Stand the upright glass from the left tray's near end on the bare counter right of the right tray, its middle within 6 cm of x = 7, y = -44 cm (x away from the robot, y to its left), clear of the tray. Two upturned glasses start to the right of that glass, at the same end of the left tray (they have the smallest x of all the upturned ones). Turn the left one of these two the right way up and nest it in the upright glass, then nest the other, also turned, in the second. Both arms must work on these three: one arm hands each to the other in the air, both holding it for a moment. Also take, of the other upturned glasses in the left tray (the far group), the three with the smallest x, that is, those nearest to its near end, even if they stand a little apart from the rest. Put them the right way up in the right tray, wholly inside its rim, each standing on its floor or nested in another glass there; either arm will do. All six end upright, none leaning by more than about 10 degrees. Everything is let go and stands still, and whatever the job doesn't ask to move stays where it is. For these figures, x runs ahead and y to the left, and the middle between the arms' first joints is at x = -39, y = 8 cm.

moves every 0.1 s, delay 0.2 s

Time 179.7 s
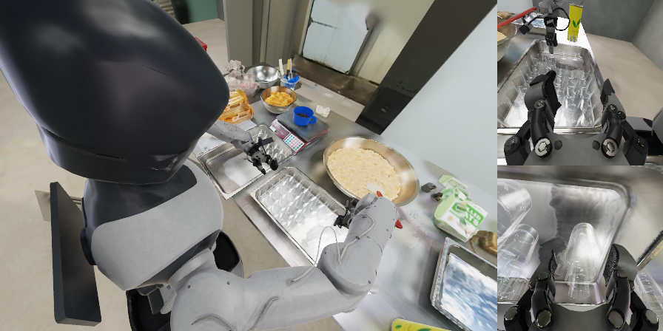C554 R607697296500600501570501428071e553606254 L527655363559502419420485442061e426616408

R503451502
R502467502
R502478502
R500489501
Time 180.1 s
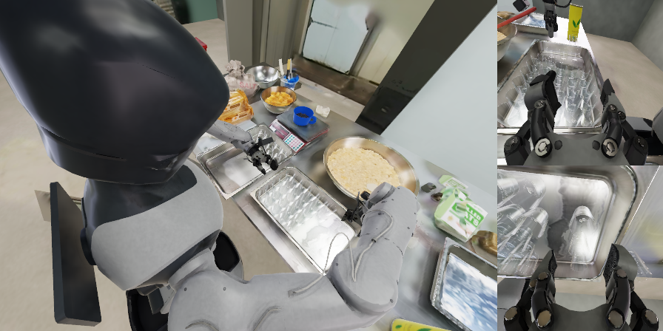C554 R607678296500600501570501428071e554597250 L527655363559502419420485442061e426616408

R500495501
R500498501
R500498501
R500498501
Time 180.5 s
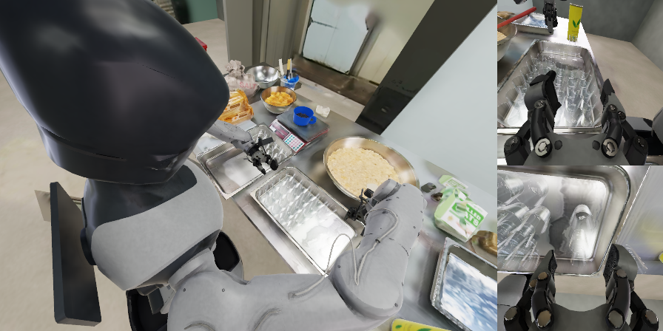C554 R608674296500600502570501428071e554595249 L527655363559502419420485442061e426616408

R500498501
R500498501
hold
hold
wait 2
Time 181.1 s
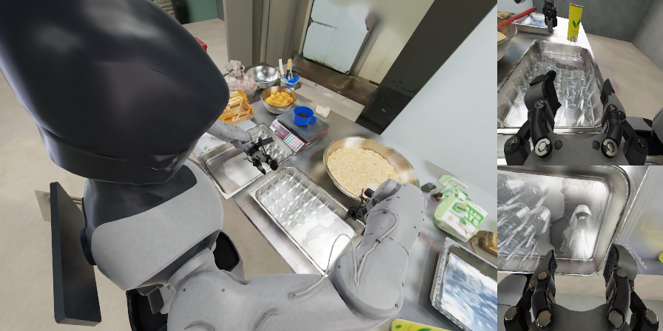C554 R608674296501600502570501428071e554595249 L527655363559502419420485442061e426616408

hold
hold
hold
hold
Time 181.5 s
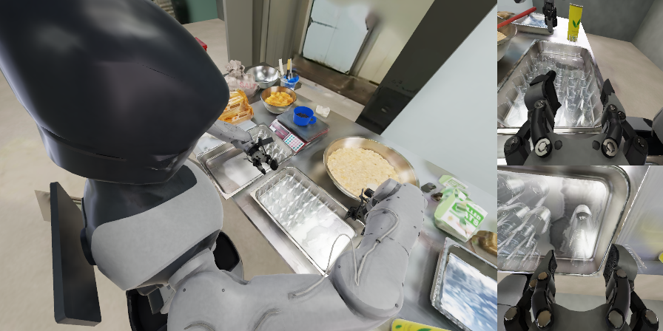C554 R608674296501600502570501428071e554595249 L527655363559502419420485442061e426616408

hold
hold
hold
hold
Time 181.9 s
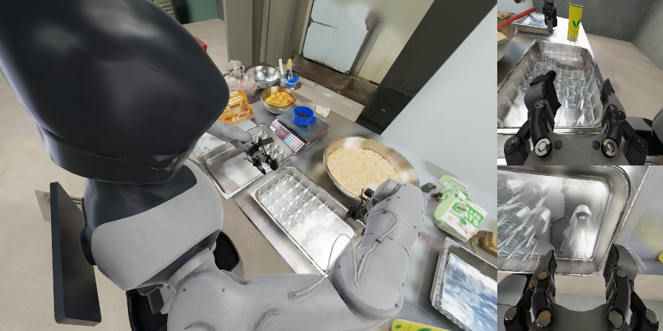C554 R608674296501600502570501428071e554595249 L527655363559502419420485442061e426616408

hold
hold
hold
hold
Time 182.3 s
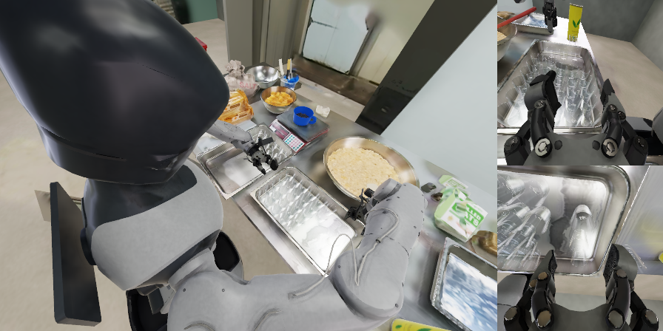C554 R608674296501600502570501428071e554595249 L527655363559502419420485442061e426616408

done
